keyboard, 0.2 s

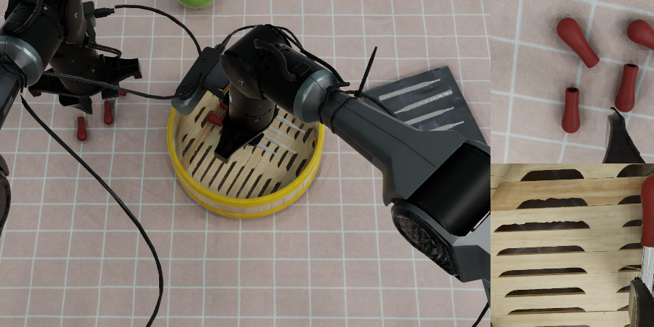R -16 819 349, -6 100 3, 53 1 85, 12. L -224 807 395, 3 100 0, 99 -3 17, 28. Camera 865, -2 94 35, 100 2 0

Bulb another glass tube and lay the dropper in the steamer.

R> x1
